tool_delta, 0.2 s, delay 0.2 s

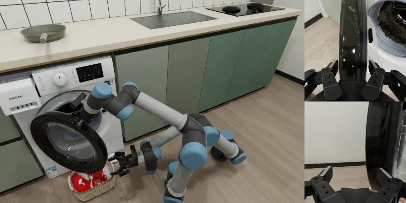R -238 917 638, -95 0 -33, -33 0 95, 85. L -363 657 705, -55 82 16, 27 0 96, 59. Camera 1295, 0 59 81, 100 0 0

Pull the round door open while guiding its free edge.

R509505467500500500500 L500499484500500500525
